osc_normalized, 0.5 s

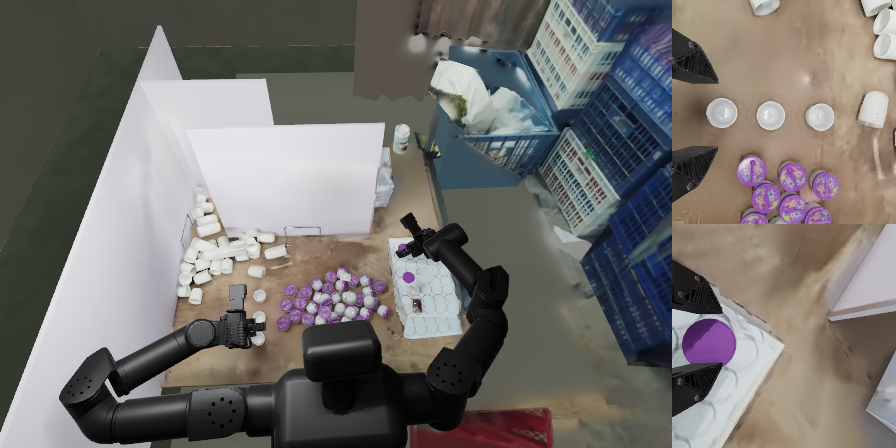R 610 -301 54, 37 24 -90, 56 -83 1, 47. L 285 270 168, 31 0 -95, 6 -100 1, 59. Camera -109 13 1417, 53 -3 -85, -5 -100 0

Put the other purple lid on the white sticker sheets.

[0.041, -0.060, -0.114, 0.016, -0.015, -0.060, 0.19, 0.000, 0.000, 0.000, 0.000, 0.000, 0.000, -0.12]
